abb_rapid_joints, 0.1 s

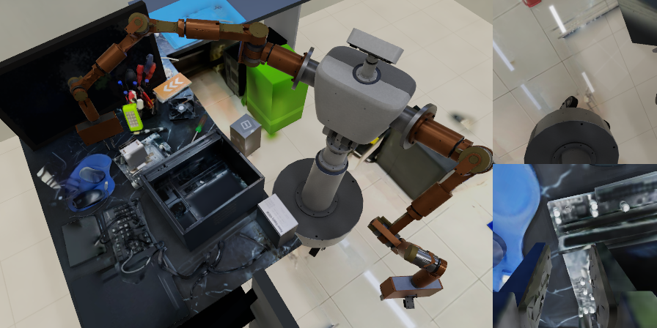R joints 3 26 -37 -44 140 65 93, 652 -766 105, 6 12 -99, -91 41 0, 18. L joints 42 102 -106 -116 19 146 -33, 481 464 88, 13 1 -99, 65 -76 7, 84. Base. Camera 938 176 1285, -41 -31 -86, -60 80 0
T_ROB_R: MoveAbsJ [3.4,26.3,-37.2,-44.1,140.4,65.4,92.6], vmax, fine, tool0;
T_ROB_R: g_MoveTo 17.7;
T_ROB_L: MoveAbsJ [41.5,102.4,-106.2,-116.4,19.4,145.9,-32.7], vmax, fine, tool0;
T_ROB_L: g_MoveTo 84.0;
Set_base [0.0,0.0,0.0];

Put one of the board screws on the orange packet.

T_ROB_R: MoveAbsJ [-1.7,27.7,-35.8,-42.6,142.8,62.8,91.8], vmax, fine, tool0;
T_ROB_R: g_MoveTo 16.4;
T_ROB_L: g_MoveTo 83.8;
